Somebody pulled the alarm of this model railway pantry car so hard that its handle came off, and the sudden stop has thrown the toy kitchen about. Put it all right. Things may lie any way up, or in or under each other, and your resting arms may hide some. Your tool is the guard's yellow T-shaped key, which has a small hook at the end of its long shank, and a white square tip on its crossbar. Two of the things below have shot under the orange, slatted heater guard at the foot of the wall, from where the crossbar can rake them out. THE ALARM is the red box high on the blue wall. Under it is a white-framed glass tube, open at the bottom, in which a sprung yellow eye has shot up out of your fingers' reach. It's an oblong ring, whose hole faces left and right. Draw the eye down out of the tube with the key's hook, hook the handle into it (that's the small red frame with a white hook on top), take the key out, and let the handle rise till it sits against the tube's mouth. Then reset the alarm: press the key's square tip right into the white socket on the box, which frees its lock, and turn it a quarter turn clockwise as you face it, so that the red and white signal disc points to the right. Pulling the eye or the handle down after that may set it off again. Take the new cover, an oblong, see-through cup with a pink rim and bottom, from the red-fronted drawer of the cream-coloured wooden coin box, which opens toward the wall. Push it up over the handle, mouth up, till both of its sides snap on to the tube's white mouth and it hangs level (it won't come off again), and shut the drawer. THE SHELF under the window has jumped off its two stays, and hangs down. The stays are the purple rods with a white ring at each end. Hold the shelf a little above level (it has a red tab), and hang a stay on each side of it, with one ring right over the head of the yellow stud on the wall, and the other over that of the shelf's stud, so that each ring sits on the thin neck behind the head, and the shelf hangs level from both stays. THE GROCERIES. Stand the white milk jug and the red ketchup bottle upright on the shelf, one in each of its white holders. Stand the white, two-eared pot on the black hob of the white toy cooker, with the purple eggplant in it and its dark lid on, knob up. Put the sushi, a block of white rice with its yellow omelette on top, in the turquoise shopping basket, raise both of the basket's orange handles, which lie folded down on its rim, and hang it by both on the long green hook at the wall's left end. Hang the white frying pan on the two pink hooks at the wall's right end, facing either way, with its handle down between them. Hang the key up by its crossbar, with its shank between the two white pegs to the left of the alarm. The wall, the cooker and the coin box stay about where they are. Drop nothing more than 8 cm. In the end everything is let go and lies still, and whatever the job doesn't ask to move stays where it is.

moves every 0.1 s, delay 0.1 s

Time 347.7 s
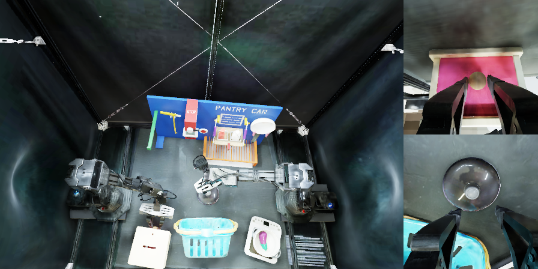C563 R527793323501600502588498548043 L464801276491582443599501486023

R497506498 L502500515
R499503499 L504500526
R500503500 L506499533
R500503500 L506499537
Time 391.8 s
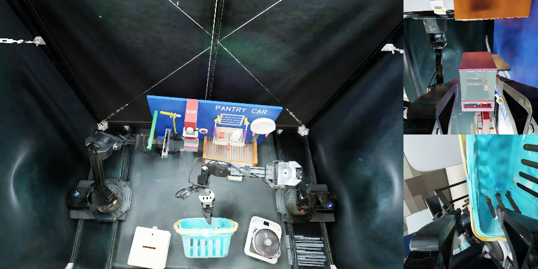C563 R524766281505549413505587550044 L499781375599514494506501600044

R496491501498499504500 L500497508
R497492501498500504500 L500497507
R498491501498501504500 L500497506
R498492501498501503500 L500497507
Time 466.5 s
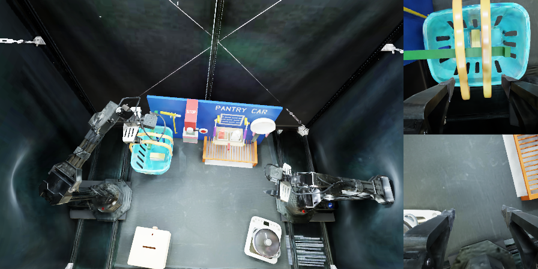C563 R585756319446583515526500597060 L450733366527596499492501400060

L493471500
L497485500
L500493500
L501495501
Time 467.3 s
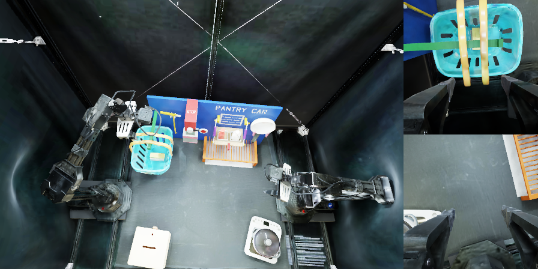C563 R585756319446583515526500597060 L448726366528596500492502400060

hold
hold
hold
hold
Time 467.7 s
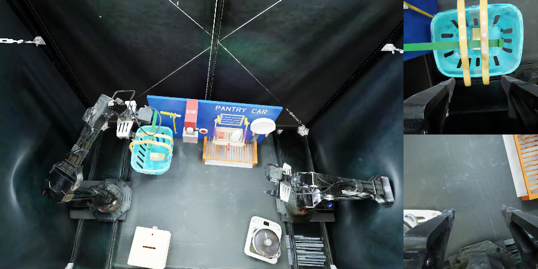C563 R585756319446583515526500597060 L448726366528596500492502400060

hold
hold
hold
hold
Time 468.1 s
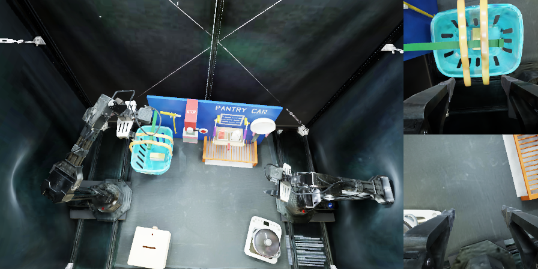C563 R585756319446583515526500597060 L448726366528596500492502400060

hold
hold
hold
hold
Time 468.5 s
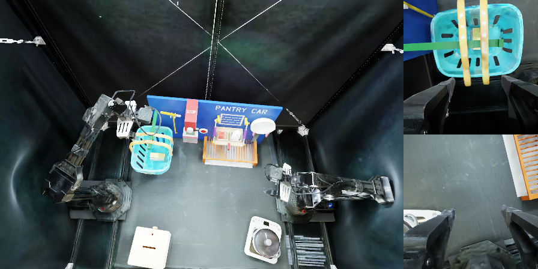C563 R585756319446583515526500597060 L448726366528596500492502400060

done
